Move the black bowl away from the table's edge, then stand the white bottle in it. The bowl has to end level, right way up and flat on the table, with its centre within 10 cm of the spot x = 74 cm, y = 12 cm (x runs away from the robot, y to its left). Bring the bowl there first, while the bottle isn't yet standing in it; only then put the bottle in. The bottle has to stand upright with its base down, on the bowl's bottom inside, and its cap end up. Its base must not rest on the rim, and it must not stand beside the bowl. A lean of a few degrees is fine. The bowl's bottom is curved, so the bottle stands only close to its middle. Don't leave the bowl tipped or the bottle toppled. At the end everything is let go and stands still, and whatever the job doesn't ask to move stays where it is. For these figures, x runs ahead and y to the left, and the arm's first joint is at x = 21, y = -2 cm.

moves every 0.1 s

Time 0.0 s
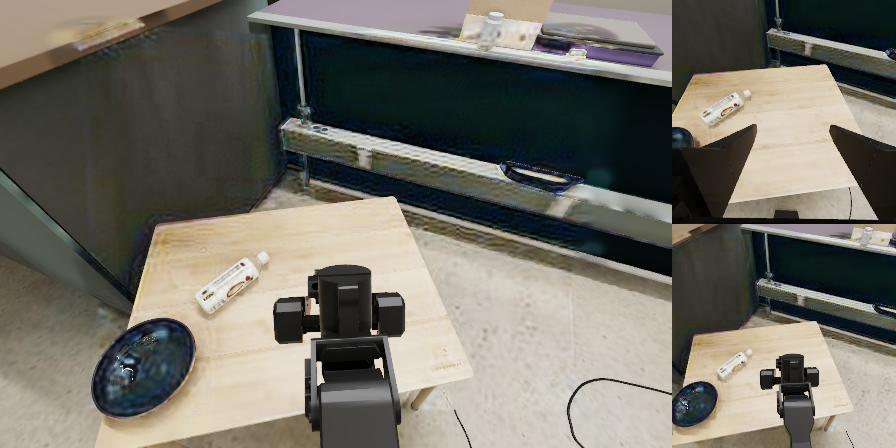C549 R503618313495566575600500507085

R491506497500498501500
R482511494500496502500
R468520489497496511500
R457526485495498519500
R448532482492500524490
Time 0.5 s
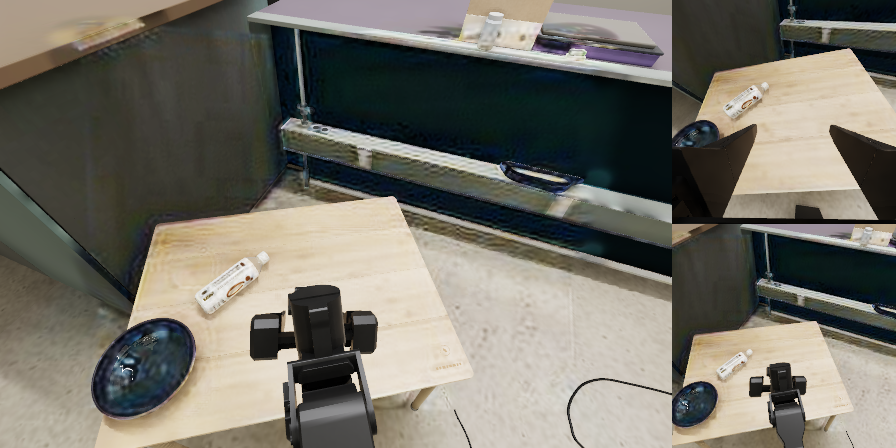C549 R489628308480567571598518510082

R446533481490501525490
R445534481487501526485
R445534481485500525492
R445534480483501523483
R444535480481502522494
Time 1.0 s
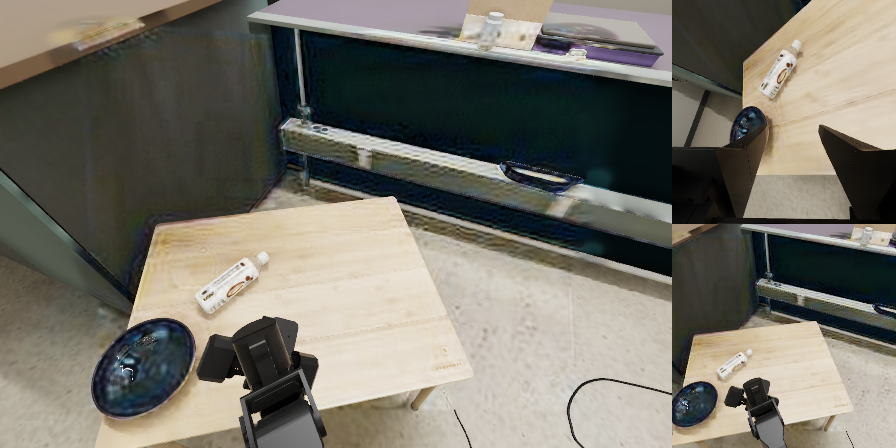C549 R462646298454569556582557497053

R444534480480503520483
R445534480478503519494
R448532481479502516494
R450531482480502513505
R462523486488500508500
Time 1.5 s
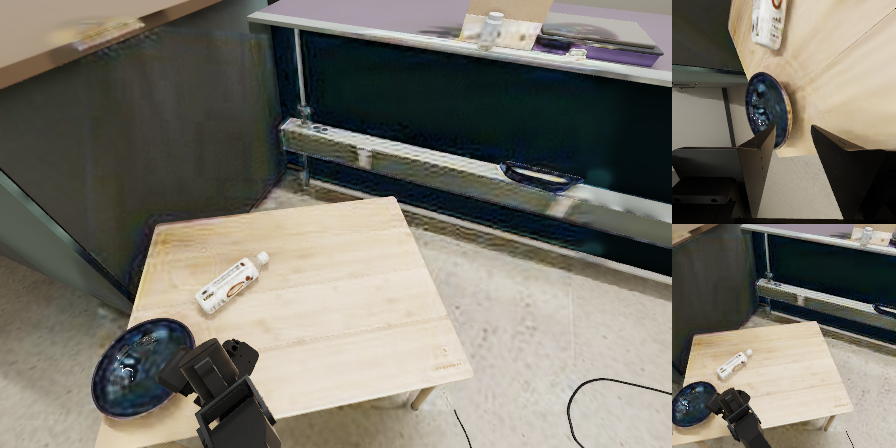C549 R436662289438570535563571469041

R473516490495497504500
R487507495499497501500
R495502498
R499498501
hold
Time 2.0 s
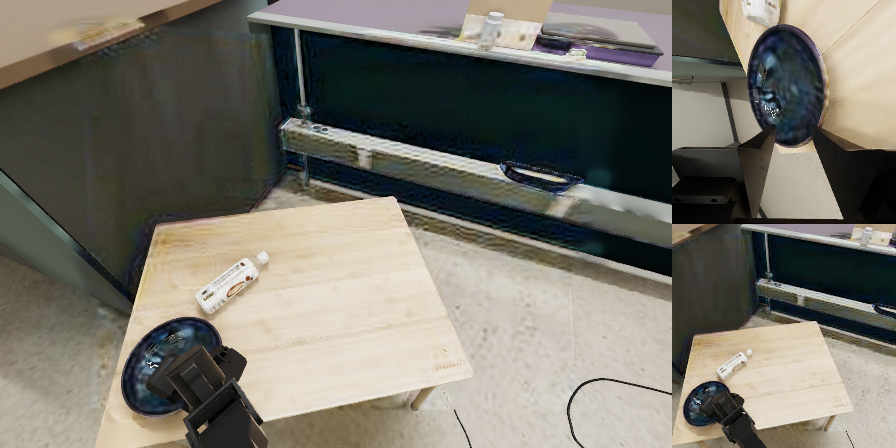C549 R432666287436570532563571469041

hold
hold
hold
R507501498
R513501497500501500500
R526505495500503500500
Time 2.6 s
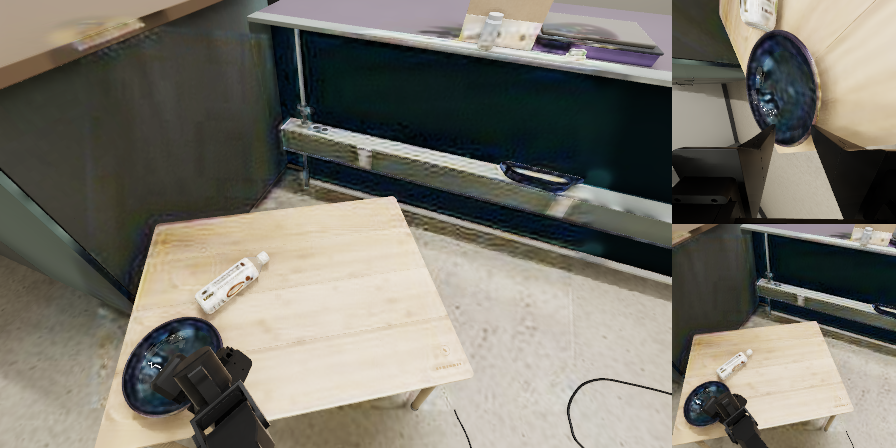C549 R435666286436570533562572468041

R534506495500505500500
R516519503499505500500
R492527511500504500500
R482526511
R485519510
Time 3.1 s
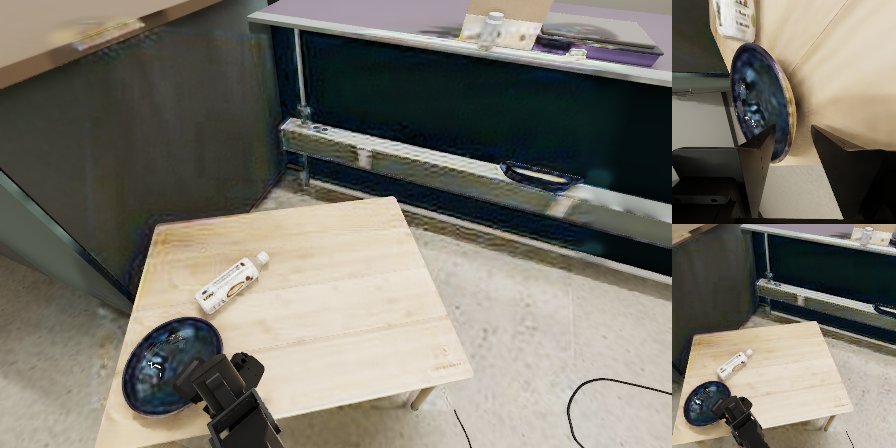C549 R437675289439570536561571465041

R488513507
R491510506
R495506503500500500460
R498502501500500500460
R500499501500500500473
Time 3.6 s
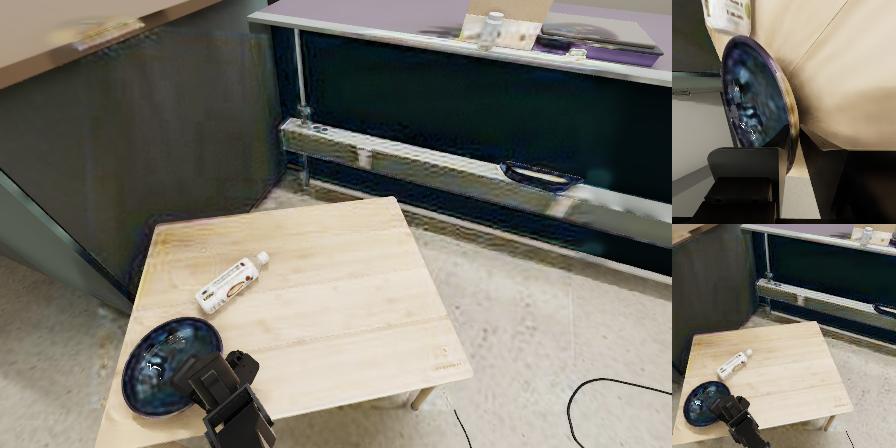C549 R434679291439570536561571465010

R500500500499499500490
R499500500500500500490
R499500500500500500490
R500495499
R500490500
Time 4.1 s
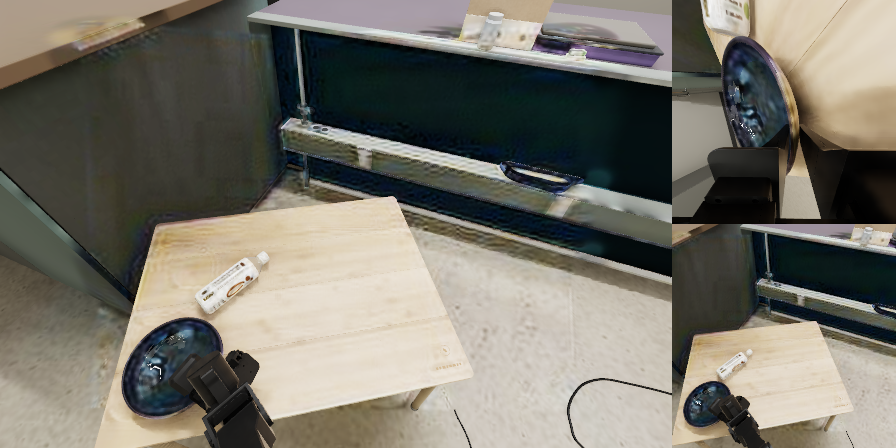C549 R435679291439571536561570464010

R500482500
R499475501
R499478501
R499482501
R499489501
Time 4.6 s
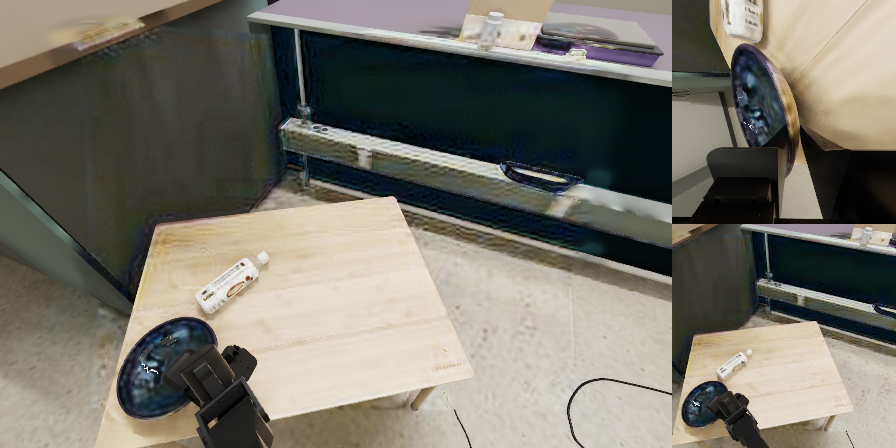C549 R435671290440572535562570464011

R499494501
R498497501
R499497501
R499496501
R499497502
R499497501
R499498500
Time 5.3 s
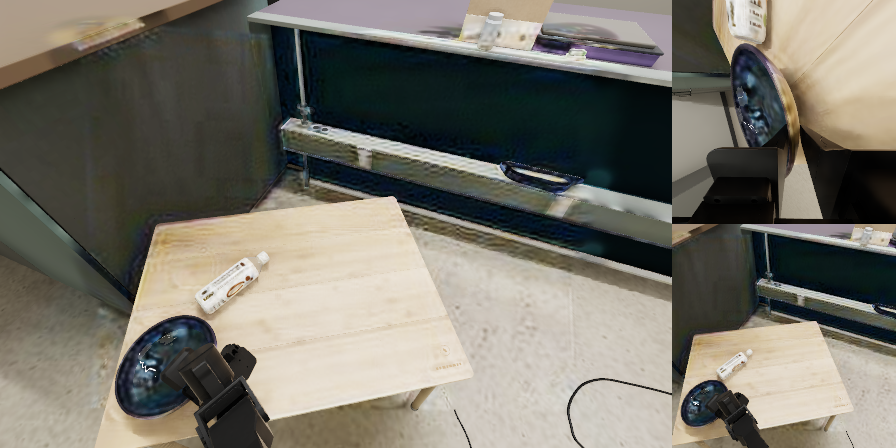C549 R435670291439571536561570464011

hold
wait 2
R503493503
R508487506500501500490
R515476511501504501490
R521470516501507500490
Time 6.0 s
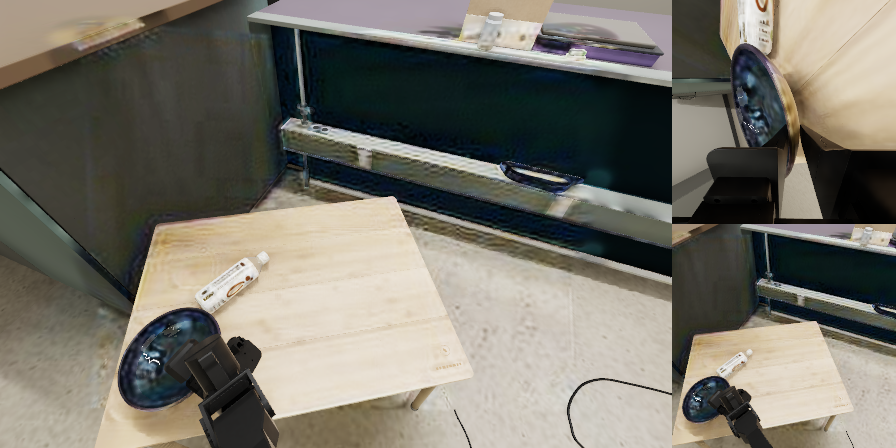C549 R439663294440571538560571462011

R530467524500511500490
R538469529500514500490
R544478533500515500490
R546485536501515500490
R547493537500514500490
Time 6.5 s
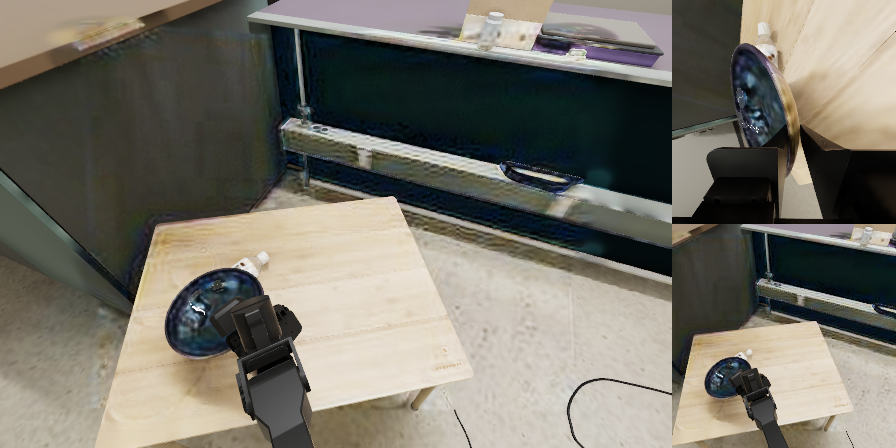C549 R459652309451571551549571449011

R547498537500514500490
R548501537500515500490
R548500538500515500490
R546506537500514500490
R546512536501514500490
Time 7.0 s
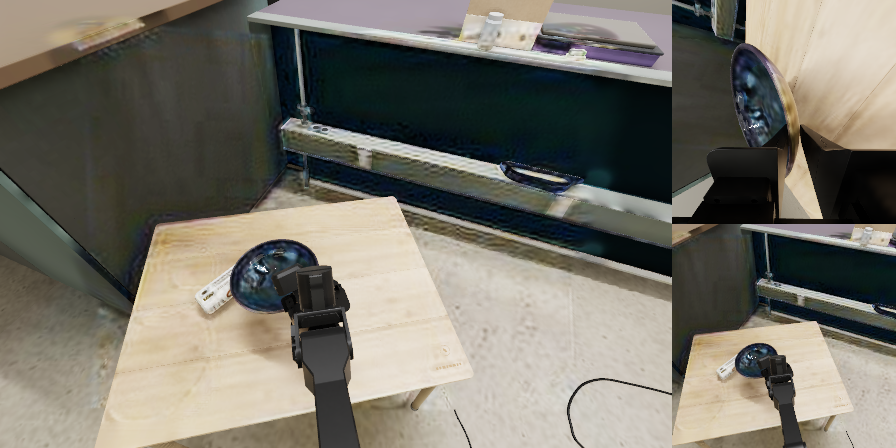C549 R482654327465571562534571438011

R539527532500513500490
R534537528500513500490
R522543519500508500490
R513544511
R505534505
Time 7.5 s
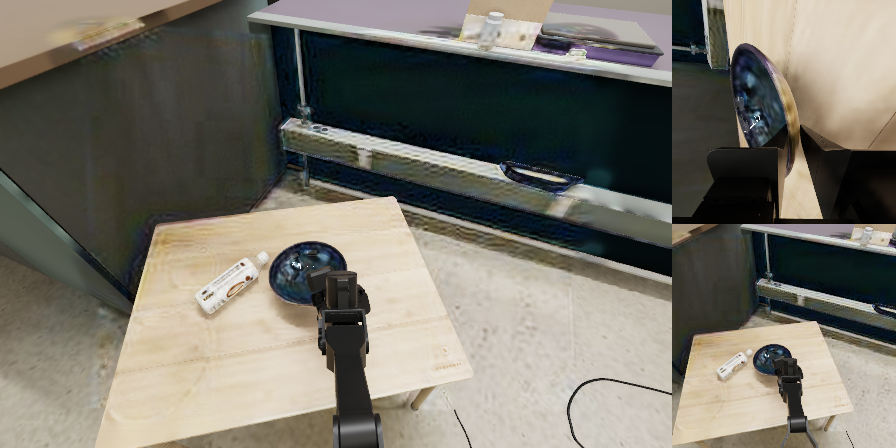C549 R495673336475571566525571434011

R502526502
R500517501
R500512501
R500508499
R501505498
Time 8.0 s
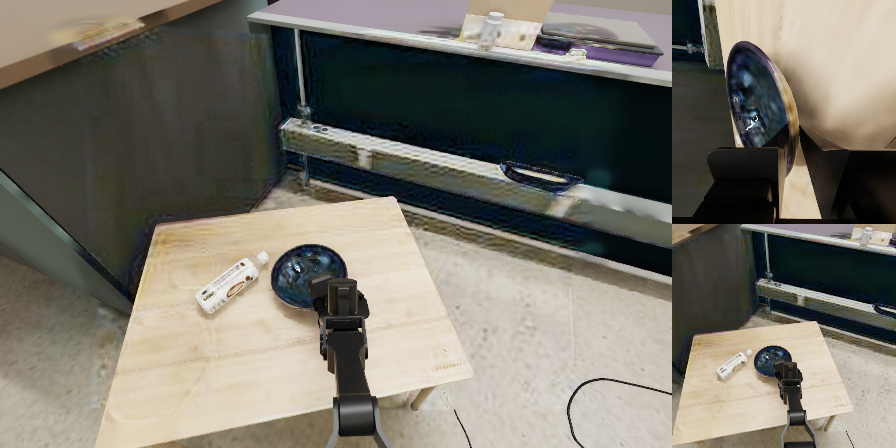C549 R495678337474570567525572435011

R500504499
R500503499
R500503499
R501502499
R500502499
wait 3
R500500500500500500523
R500500499500500500523
R502494495500500500521
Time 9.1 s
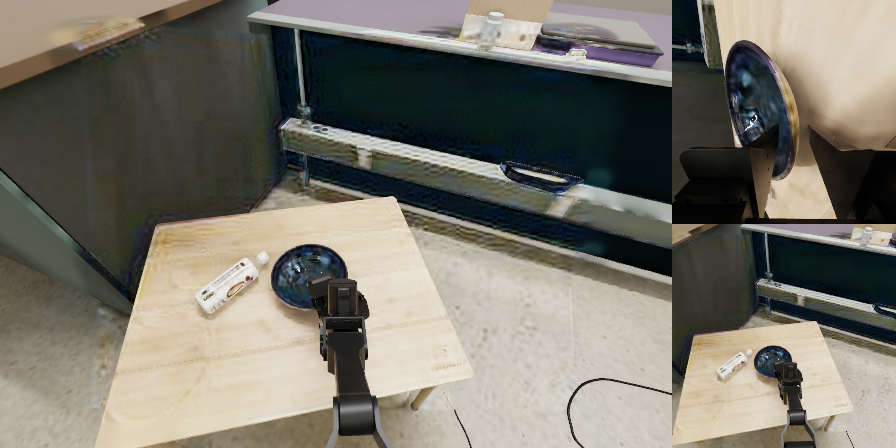C549 R495679337474570567525572435033

R504490490
R504478481
R502469475500499500500
R477465490497492498509
R452467508493486497509
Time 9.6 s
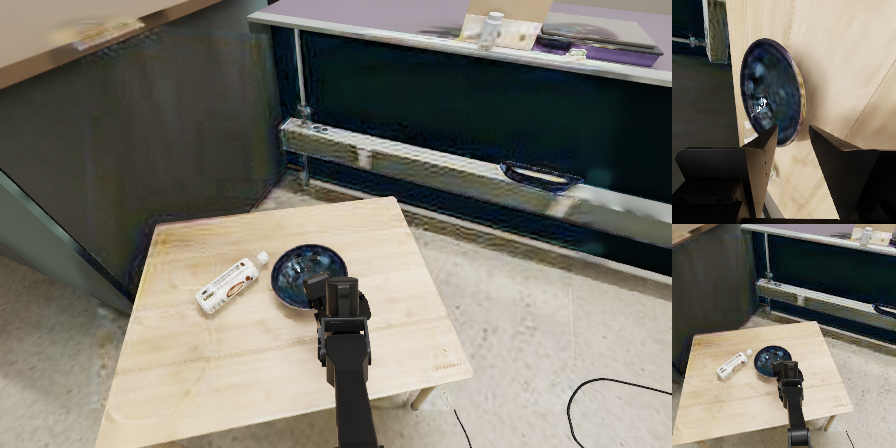C549 R490665331471572563531569435040

R438472518492483496519
R438480519492484495512
R437490521492484494519
R435496521492485494511
R438503521493486494514
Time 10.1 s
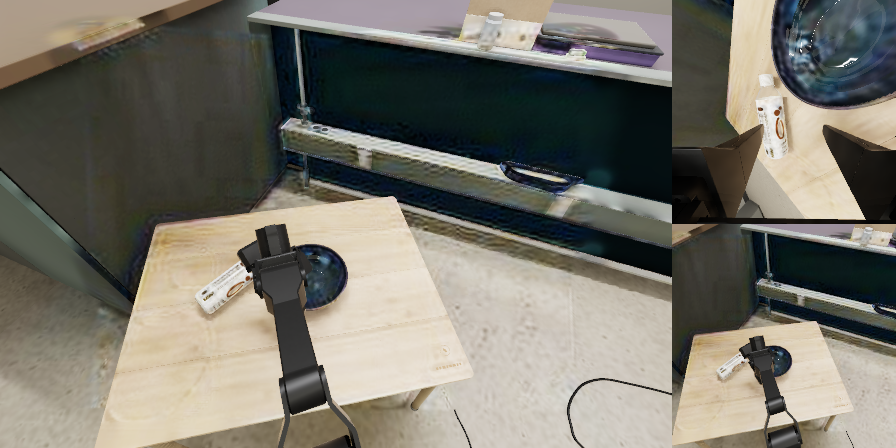C549 R462658341463582544552558437069

R443506519494488494505
R458507515496491496500
R470506510498494498500
R486503506
R496501502
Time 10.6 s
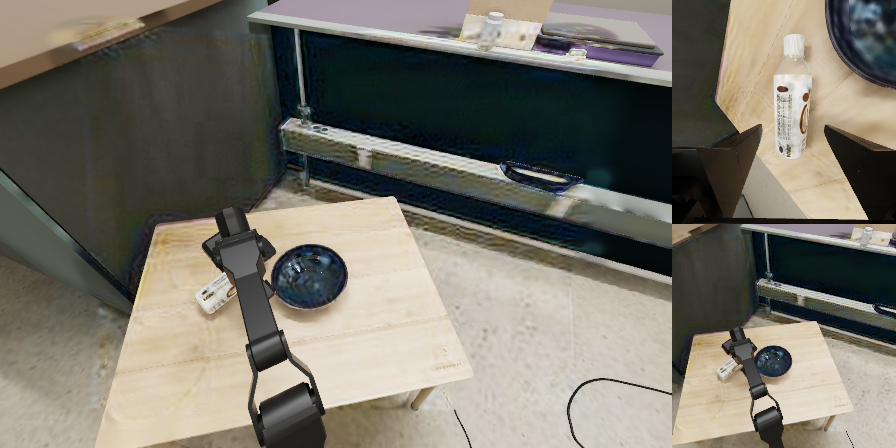C549 R442661348462586534564551443072

hold
hold
hold
hold
R496506501
R493513503
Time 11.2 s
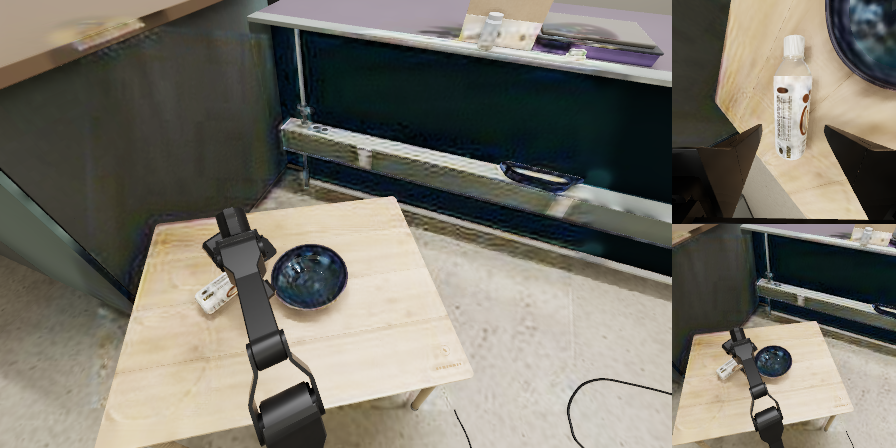C549 R442663348462586534564551443072

R488525508
R485533512
R486531512
R489525511
R493517509
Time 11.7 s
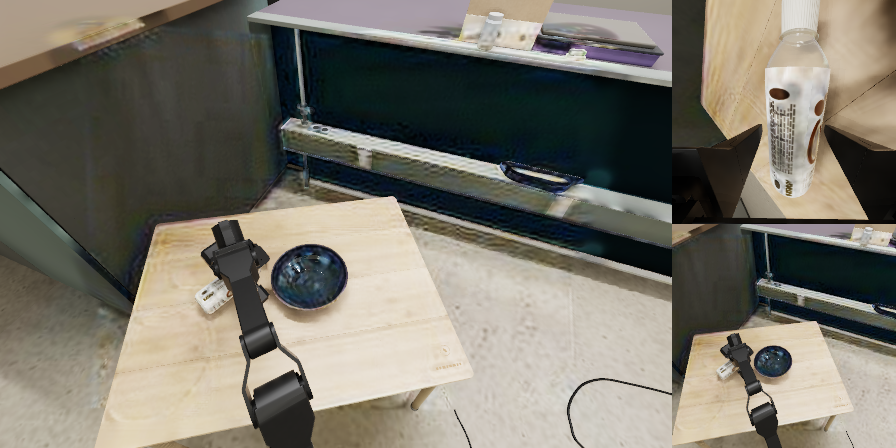C549 R435677353462586533565550443072

R494513507
R497506503500500500460
R499502501500501500460
R501499501500501500460
R501500500500500500460
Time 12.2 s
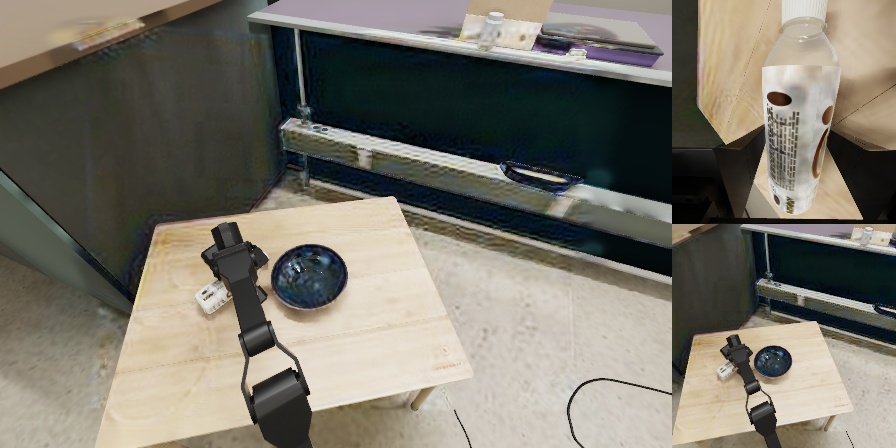C549 R434679354462586533565550442060

R500500500500500500460
R501500501500500500460
R502496500
R502492498
R503485496
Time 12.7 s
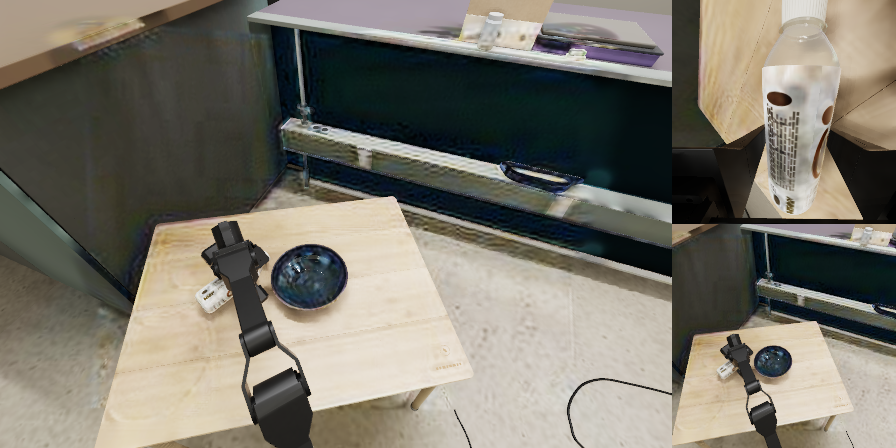C549 R435677353463587533564550442060

R504479496
R504482497
R502486498
R502494499
R500498499
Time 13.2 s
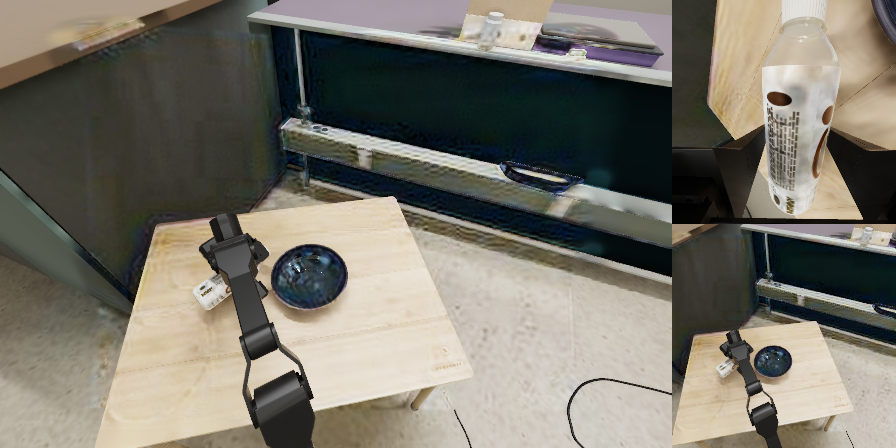C549 R436671352463587533564550442060

hold
hold
hold
hold
R503490498503498500490
R505481496506497500490
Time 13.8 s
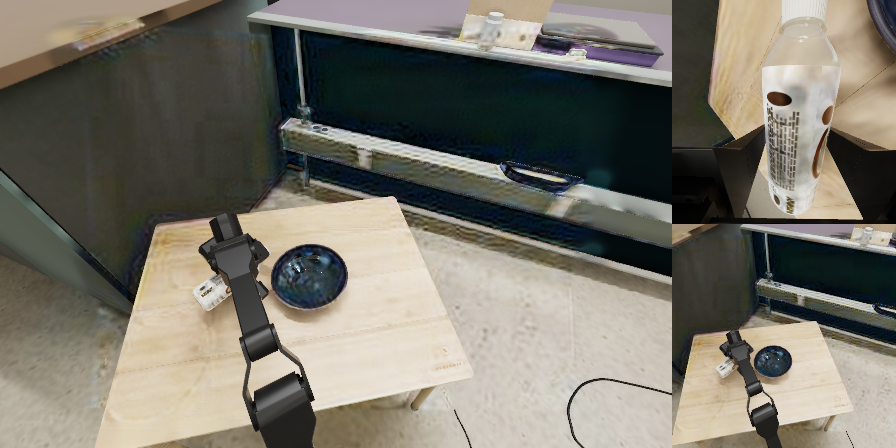C549 R437669352462586535565551444060

R509470495517491499490
R513464495526485498490
R521462497534483495490
R526461499537485493490
R533466502538488490490
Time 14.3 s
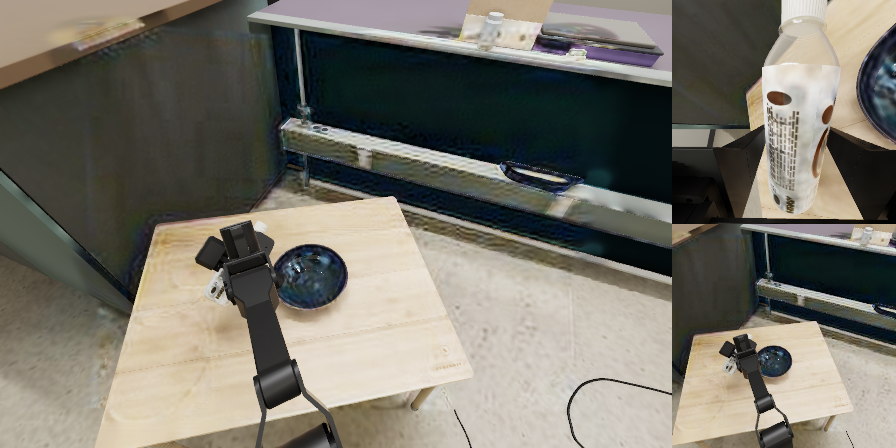C549 R446651351455564562578563492060

R537470504539491488490
R540477507539494486490
R543481508538497484490
R543486509537501482490
R544488510537503481490
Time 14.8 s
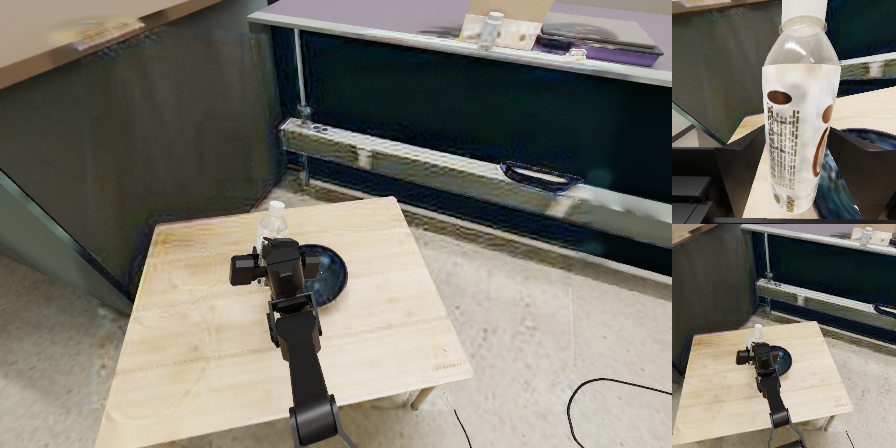C549 R466640355460524589590530532060

R547494511534506480490
R550500511531509480490
R540518509518507488490
R529532507506503496490
R513532504
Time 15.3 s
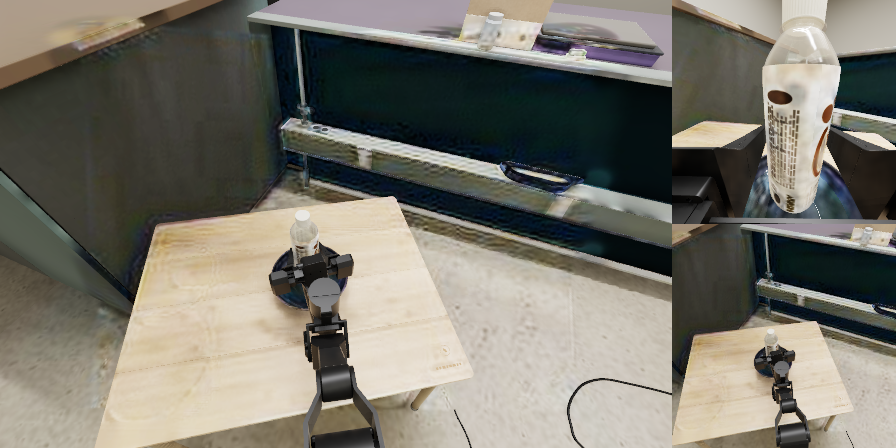C549 R485647359470501596596499530060

R504525501
R500511500
R500504500
hold
hold
R500502500
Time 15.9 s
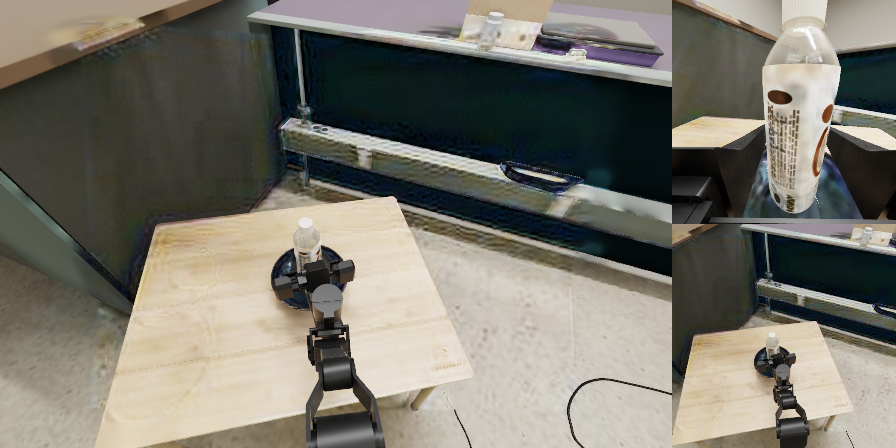C549 R486652359470501595595499530060

R500504500
R500504501
R500505500
R500503500
R500503500
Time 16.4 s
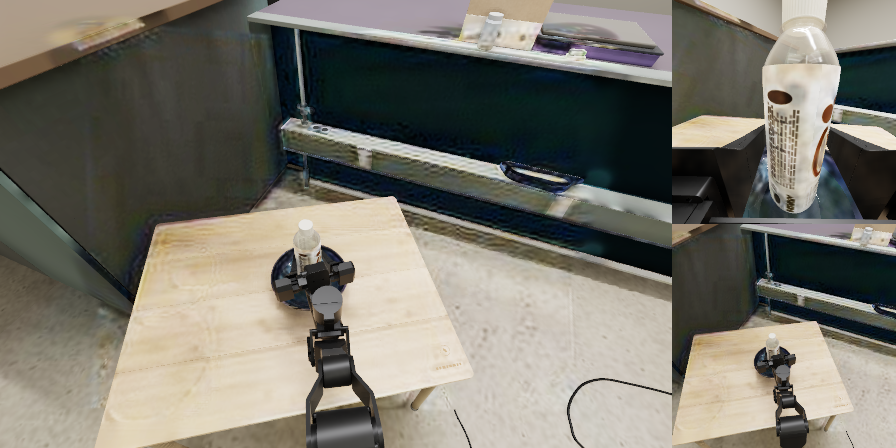C549 R486654359470501595595499530060

R500504500
R500505500
R500505500
R500504500
R500503500
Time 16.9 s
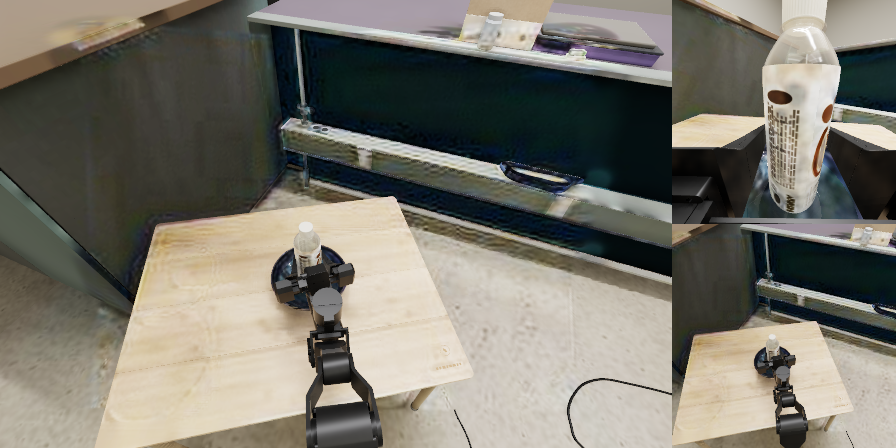C549 R486655359470501595595499530060

R500504500
R500505500
R500505500
R500504500
R500503500
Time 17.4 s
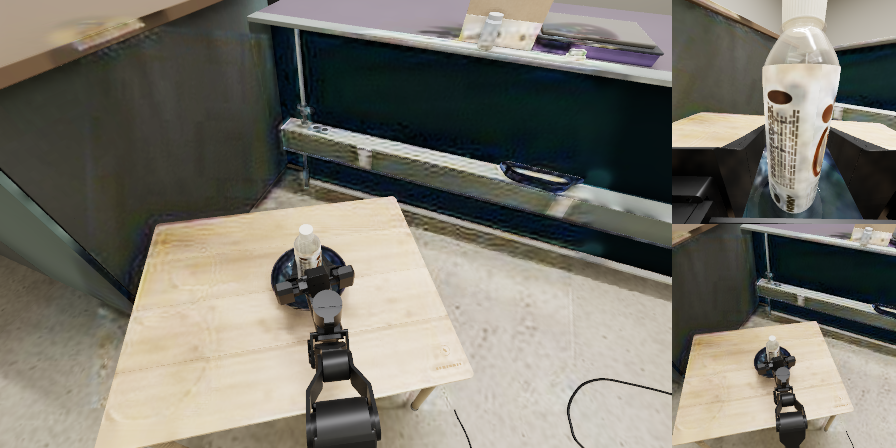C549 R486658359470501595595499530060

R500503500
R500504500
R500505500
R500504500
R500504500
